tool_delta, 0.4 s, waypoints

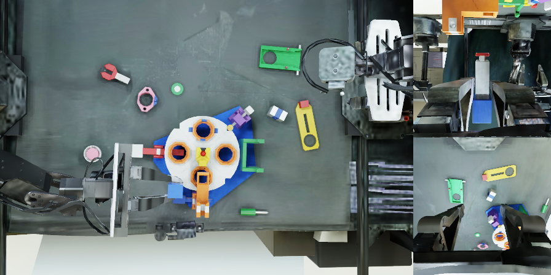R 292 610 116, -10 100 0, -1 0 -100, 57. L -27 605 -70, 96 26 -3, 3 2 100, 18. Camera 852, 6 100 3, 100 -6 0

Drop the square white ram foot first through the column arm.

R500500500500500500501 L513499541500499503482
